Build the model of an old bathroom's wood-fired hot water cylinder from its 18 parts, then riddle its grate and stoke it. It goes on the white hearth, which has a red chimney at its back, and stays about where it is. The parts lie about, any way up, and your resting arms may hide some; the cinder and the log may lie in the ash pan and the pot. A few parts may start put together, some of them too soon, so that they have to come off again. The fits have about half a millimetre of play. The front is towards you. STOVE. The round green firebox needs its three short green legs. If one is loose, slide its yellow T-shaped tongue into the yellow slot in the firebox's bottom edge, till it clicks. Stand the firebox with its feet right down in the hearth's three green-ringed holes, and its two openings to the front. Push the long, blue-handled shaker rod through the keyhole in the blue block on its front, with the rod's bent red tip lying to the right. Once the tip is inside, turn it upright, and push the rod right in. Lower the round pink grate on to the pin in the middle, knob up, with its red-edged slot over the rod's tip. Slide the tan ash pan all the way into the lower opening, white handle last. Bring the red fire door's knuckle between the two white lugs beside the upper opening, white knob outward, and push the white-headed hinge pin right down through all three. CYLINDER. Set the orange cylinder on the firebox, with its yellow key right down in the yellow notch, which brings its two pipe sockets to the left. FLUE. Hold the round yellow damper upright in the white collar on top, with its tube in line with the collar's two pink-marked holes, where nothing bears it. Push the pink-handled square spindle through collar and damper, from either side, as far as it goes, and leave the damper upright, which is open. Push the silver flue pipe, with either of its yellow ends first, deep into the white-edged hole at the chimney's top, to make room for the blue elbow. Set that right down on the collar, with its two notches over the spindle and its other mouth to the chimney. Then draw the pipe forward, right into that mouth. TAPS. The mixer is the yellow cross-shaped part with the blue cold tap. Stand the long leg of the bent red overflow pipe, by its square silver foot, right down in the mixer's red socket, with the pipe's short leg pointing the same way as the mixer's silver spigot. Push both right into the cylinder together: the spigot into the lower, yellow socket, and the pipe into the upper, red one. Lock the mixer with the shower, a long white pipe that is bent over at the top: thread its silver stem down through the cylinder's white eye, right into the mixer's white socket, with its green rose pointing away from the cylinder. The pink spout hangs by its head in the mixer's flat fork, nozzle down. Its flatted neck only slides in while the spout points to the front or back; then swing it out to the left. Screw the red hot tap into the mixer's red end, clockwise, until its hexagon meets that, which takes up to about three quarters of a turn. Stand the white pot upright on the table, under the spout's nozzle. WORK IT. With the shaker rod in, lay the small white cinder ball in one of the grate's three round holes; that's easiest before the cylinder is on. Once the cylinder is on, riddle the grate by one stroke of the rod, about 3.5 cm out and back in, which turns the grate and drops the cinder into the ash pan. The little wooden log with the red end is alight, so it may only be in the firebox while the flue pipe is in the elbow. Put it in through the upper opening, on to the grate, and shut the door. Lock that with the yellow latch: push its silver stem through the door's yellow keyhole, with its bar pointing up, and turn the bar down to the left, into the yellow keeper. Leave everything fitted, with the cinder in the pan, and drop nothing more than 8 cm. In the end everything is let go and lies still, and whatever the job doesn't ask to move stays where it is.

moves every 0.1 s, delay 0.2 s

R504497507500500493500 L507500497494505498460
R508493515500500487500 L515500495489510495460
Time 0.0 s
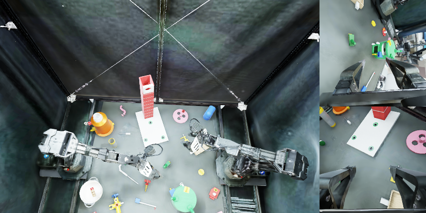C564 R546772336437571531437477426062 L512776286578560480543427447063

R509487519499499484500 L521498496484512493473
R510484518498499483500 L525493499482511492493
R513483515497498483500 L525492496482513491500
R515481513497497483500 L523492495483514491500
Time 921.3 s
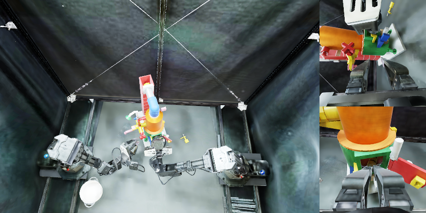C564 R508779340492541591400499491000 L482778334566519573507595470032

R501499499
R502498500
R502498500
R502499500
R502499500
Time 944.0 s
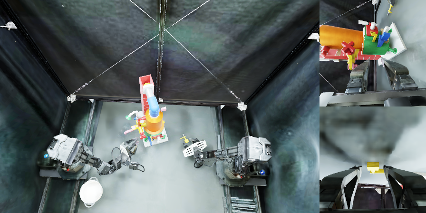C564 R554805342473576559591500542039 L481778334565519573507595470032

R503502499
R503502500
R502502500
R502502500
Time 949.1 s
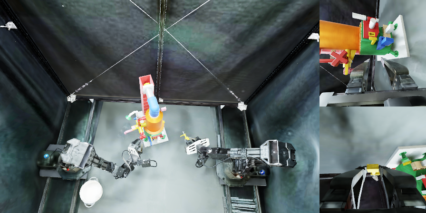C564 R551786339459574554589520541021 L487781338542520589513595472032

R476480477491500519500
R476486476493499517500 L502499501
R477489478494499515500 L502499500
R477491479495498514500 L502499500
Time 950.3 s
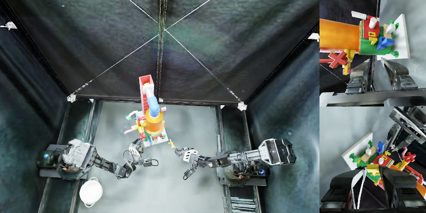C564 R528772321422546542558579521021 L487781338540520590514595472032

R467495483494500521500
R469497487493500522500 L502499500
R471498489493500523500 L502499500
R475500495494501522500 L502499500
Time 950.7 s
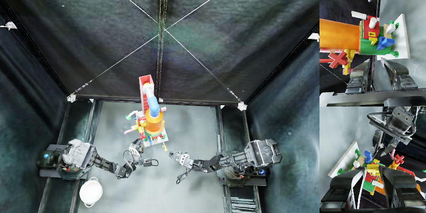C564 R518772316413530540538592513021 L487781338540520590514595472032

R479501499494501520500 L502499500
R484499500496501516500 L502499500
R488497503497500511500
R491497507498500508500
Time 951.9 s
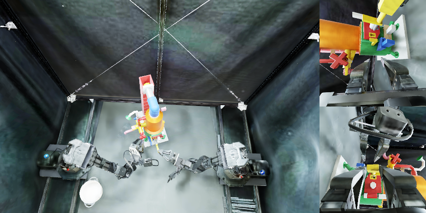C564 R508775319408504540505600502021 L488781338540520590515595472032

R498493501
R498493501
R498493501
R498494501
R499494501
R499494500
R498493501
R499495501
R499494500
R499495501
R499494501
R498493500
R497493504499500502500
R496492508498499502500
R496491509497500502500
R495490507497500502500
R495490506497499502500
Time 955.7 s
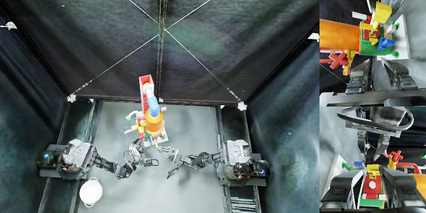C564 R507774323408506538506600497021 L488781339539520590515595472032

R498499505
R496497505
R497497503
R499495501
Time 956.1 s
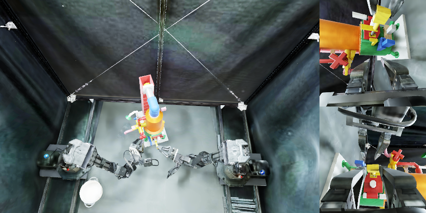C564 R507775324408506538506600498021 L488781339539520590515595472032

R499496500
R499496501
R500496501
R499496501
R499496501
R499496500
R499496500
R500496501
R499495501
R499496500
R500496501
R499495500
R499496501
R498496502
R497495504
R497494506
R496493506499500503500
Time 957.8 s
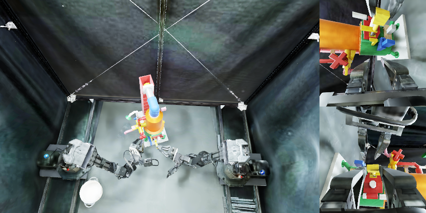C564 R506775324408507538506600498021 L488781339539520590515595472032

R498495505
R500496504
R499496502
R499497502
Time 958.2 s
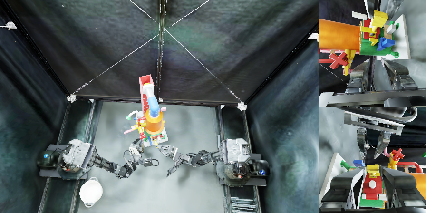C564 R506774325408506538505600497021 L488781339539520590515595472032

R499497502
R500497502
R499497503
R499497502
R499497502
R500498502
R500498502
R499497502
R499497501
R499498502
R500498502
R499498501
R500497502
R498497504
R497497505
R496497507
R496497508
R496498508
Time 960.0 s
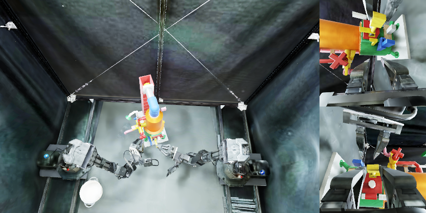C564 R506774326408506538505600497021 L488781339539520590515595472032

R496500508
R498499505
R499497502
R500497501
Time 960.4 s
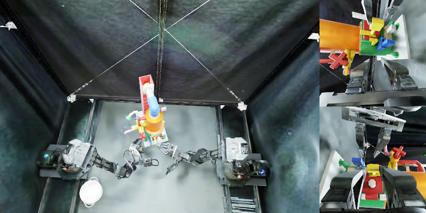C564 R505775328408506538505600497021 L488781338539520590515595472032

R500497501
R500497502
R500497502
R500497502
R500497502
R500497501
R500498502
R500497502
R500497502
R500497501
R500497502
R500497502
R500497502
R500498502
R500499503
R499496503
R497493504
R498496504
R500498502
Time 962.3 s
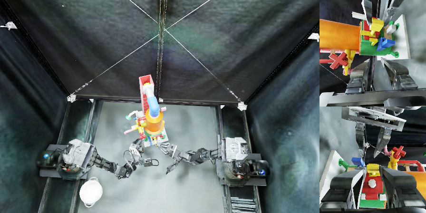C564 R505775328408506538505600497021 L488781338539520590515595472032

R500498501
R500498501
hold
hold
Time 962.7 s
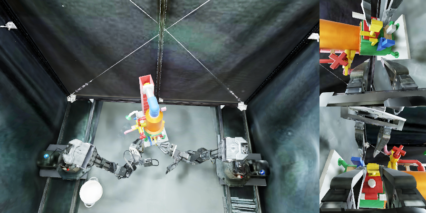C564 R505774329408505538505600497021 L488781338539520590515595472032

R500499501500500500514 L496499495493501497500
R500499501500500500513 L492498489486502493500
R510498497500500500508 L489496486481503490500
R519496492 L488498484480503490500
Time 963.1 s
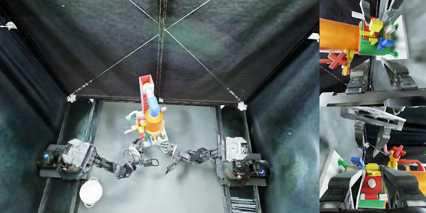C564 R505774329408505538504600497025 L488781338540522589515594471032

R519493491504502497493 L488498484480503491500
R514491492508503493493 L488498484480503491500
R507489492511504488500 L488499483480504491500
R503487495511505487500 L488500483480504491500
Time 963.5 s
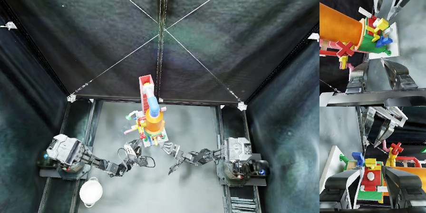C564 R510773328409506540507600500029 L484780333546539580526580446032

R501487494511506486500 L493500488487503495500
R499487495512506486500 L497501495495502499500
R498489495511506486500 L497502498
R497489495511506486500 L497502499
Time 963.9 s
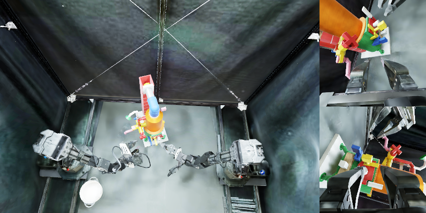C564 R511770327414516548526596514027 L482779329552549570530566431032

R496490495511506487500 L497502499
R496492495511506487500 L498502499
R496494495511506486500 L497502500
R495496495512506485500 L497502499
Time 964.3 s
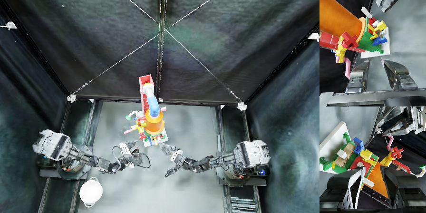C564 R511768326422524558546585526027 L481779329553549569530565431032

R495498495512506485500 L498502499
R495499495512506486500 L498502499
R494499494512506486500 L497502499
R494500494512506486500 L497502499
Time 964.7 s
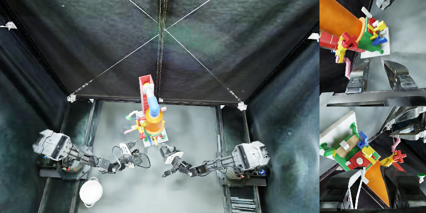C564 R510767326433529568564569534027 L481779329553549569530565431032

R494501495512506485500 L497502499
R494501494513506485500 L498502499
R494502495513506486500 L497502499
R494503494513506485500 L498501499
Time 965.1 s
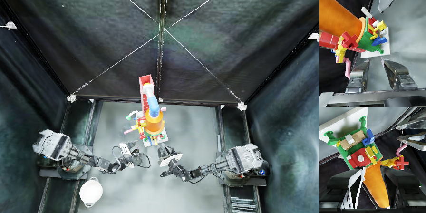C564 R509768326445529578579550537027 L481779329553549569530565431032

R494504494513505485500 L498502499
R494504494513505485500 L499501499
R495505494513505485500 L499501499
R495505494512505486500 L499501499
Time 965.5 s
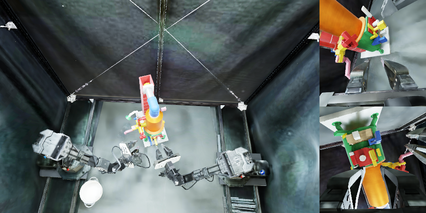C564 R508771325457526587589527536027 L481779329552549569530565431032

R495503495509503491500
R496503495508502492500
R496503495508502491500 L498501499
R495504494509502490500 L499502499
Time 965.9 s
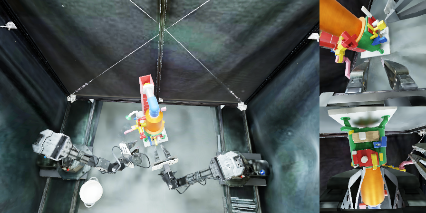C564 R507773325467520592594508532027 L481779329553549569530565431032

R496500496506501494500 L499501499
R497497496503500497500
R498496497
R497496496
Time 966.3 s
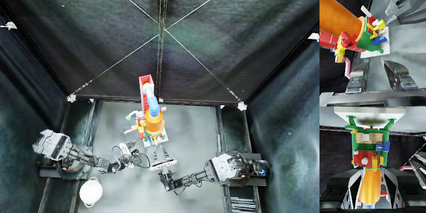C564 R507775325472516595596497528027 L481779329552550569530565430032

R497497496
R497496497
R497496497
R497496497
R497496496
R497497496
R497497497
R498497496
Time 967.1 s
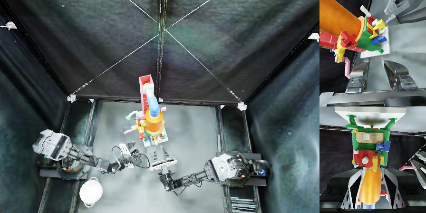C564 R507775325473515595596496528027 L481779328553550569529566430032

R498497497
R498497498
R499497498
R499497498
R498497498
R498498498
R499498498
R498497498
R498498498
R498498498
R499498498
R498497498
R498497498
R499498498
R497501504500498500492
R495503508501498501492
R496505508
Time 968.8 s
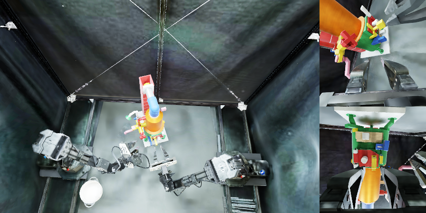C564 R506775324472515595596496529025 L481779328553550569529566430032

R498504511
R498502512501499500500
R498502510
R498502510
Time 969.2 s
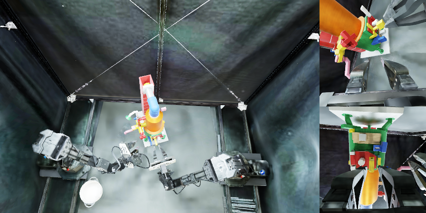C564 R505776326470514594595496531019 L481779328553550569529566430032

R498501509
R497500509500500501500
R498499506
R499498503
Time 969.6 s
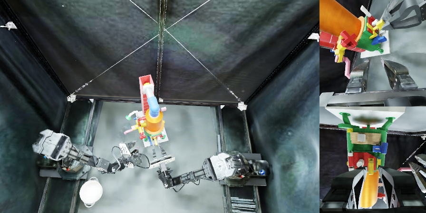C564 R504776328469514594595496531019 L481779328553550569529566430032

R500498502
R500498502
R500498502
R500497502
R500497502
R500499502
R500498502
R500499502
R500498502
R500499502
R500498502
R500498502
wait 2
R500499502
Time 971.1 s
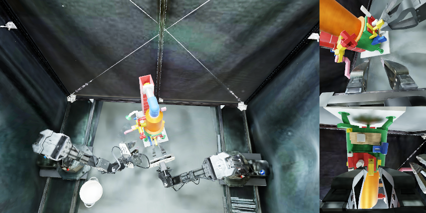C564 R504776329469514594595497531019 L481779328553550569529566430032

R500499501
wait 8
R500500499500500499491
R500499500500500499491
R500500499500500500495
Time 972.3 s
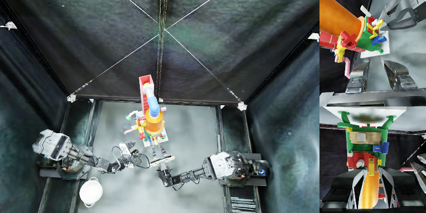C564 R504776330470514594595497531017 L481779328553550569529566430032

hold
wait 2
R500502499502500493500
R499503500504500487500
R499503499506500484500
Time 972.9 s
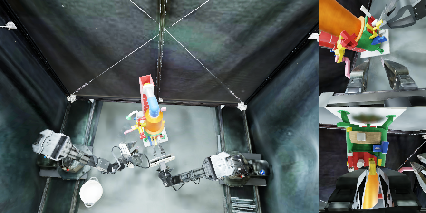C564 R504775330469514594595497531011 L481779328553550569529566430032

R499504499506501483500
R499503499506501483500
R499503499506501483500
R499503499505501483500
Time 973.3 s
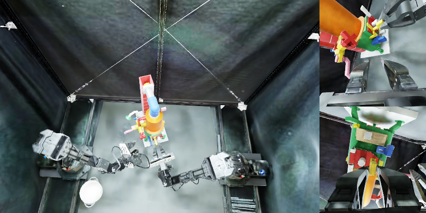C564 R504776330473513595592475530011 L481779328553550569529566430032

R499503499506501483500
R498503499506501483500
R498503499506500483500
R499503499506501483500
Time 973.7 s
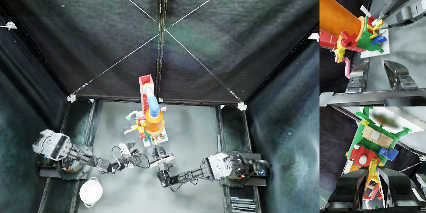C564 R504776330476512596585455527011 L481779328553550569529566430032

R499503499506501483500
R499503498506501482500
R498503497506500483500
R499503498506500483500
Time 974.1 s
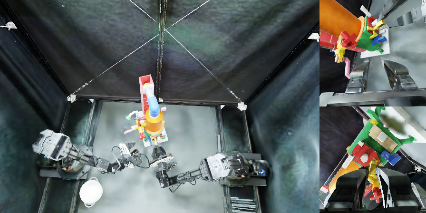C564 R504777330479510597573436523011 L481779328553550569529566430032

R499503498506500482500
R498503498506500482500
R498502498507500483500
R498502498507500483500
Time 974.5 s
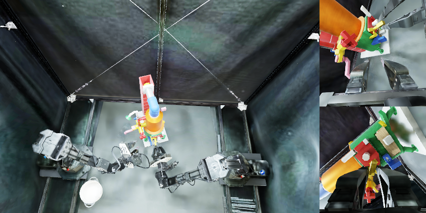C564 R505777330481508598558420518011 L481779328553550569529566430032

R497502498506500482500
R498502499504500489500
R499501500502500495500
R498501499
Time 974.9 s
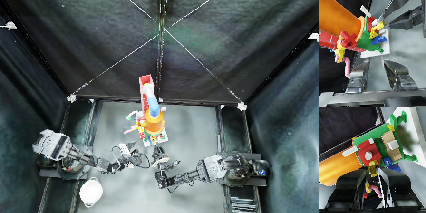C564 R505777330483505598540409512011 L481779328553550569529566430032

hold
R498502499
R499501499
R498501499
R499502499
R499502499
R498501500
R498502499
R498501499
R499502499
R498501499
R498501499
R498501499502500494500
R498501499504500490500
R498502499505500488500
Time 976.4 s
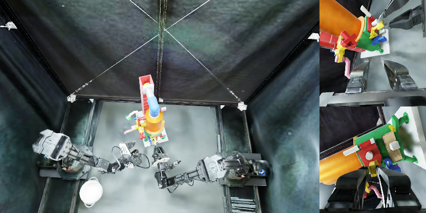C564 R505777330484505599538408511011 L481779328553550569529566430032

R497502499505500487500
R497503498505500486500
R497502498505500487500
R497502499505500487500
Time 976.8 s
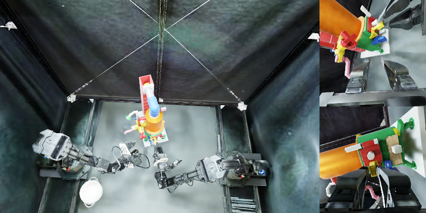C564 R506777330484502599524403506011 L481779328553550569529566430032

R498502499505500487500
R498502499505500486500
R498502499505500486500
R498502499505500486500
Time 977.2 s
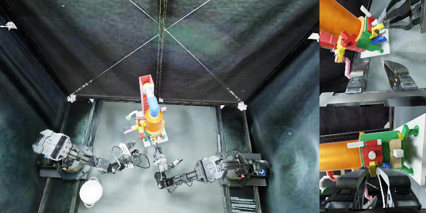C564 R506777331485500599509400501011 L481779328553550569529566430032

R498502499505501487500
R498502499503501491500
R499501500501500496500
hold
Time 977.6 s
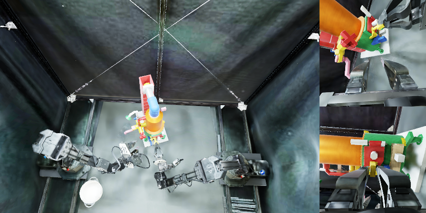C564 R506777331485497599493400496011 L481779328553550569529566430032

R499501499
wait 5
R499501500501500499513 L497485499498499499468
R499501500501500500513 L493471498496498498468
R500501500500500500507 L492460496495497496483
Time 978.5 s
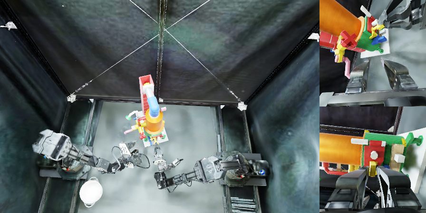C564 R506777331485497599491400496011 L481779328553550569529566430032

L497470496496498496500
R501501494 L496471495495498496500
R501501487 L493466495494497496500
R502501484499500500500 L493462494494496495500
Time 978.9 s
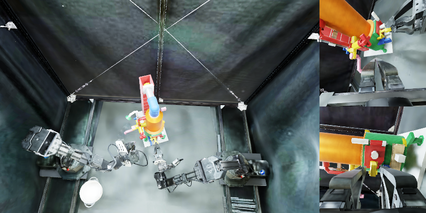C564 R506777331485497599491400496023 L477769328552552568532563429000

R502501479 L491460494492496495500
R501499478 L490459494491496495500
R501498478 L490461494491495494500
R502493472 L490462496488493493500
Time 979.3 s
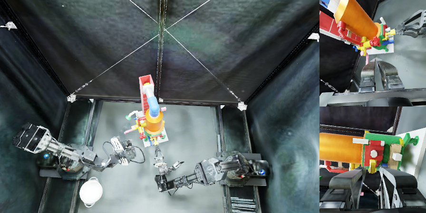C564 R507777326485498599490401496023 L473756328550555567537557426000

R504489466499500502500 L488463497485491492500
R503492475 L491472500483490490500
R501496487499500501500 L495480502483489490500
R500498497 L502488506483489490500
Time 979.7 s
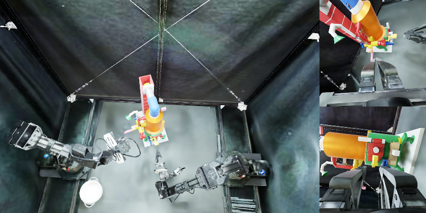C564 R508776318485497599490401496023 L468744326549561563547542422000

R500498500 L506491510483488490500
R499497499 L513487514483489490500
R499497499 L518483517484490491500
R499498499 L516487512489494494500
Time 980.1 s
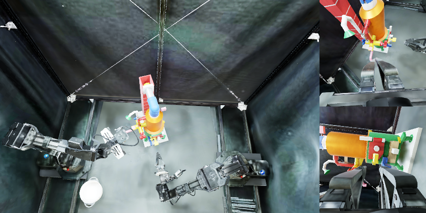C564 R508776316484498599490401496023 L468740329547569556560521423000

L514486509493496496500
R499498499 L513484507495497497500
L513484508495497497500
R499498499 L511487508496497497500
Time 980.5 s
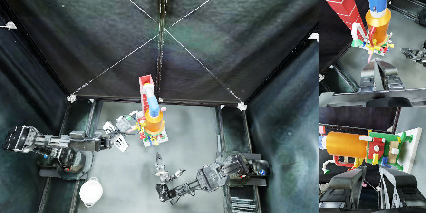C564 R508776316484498599490401496023 L472736333547573550567507426000

R499498499 L510488507497498497500
L508489506497498498500
L508489506498498498500
L508490506498499498500
